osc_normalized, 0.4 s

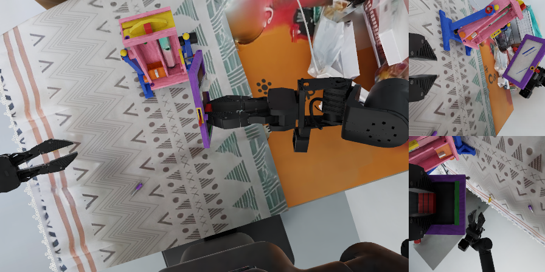R 311 -92 218, 27 94 -22, -58 34 74, 32. L 336 272 130, 7 -91 -40, -98 1 -21, 22. Camera 271 -55 808, -1 -1 -100, -31 -95 1

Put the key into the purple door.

[0.000, 0.000, 0.000, 0.000, 0.000, 0.000, 1.00, 0.031, 0.256, -0.132, 0.160, 0.101, 0.079, 0.48]
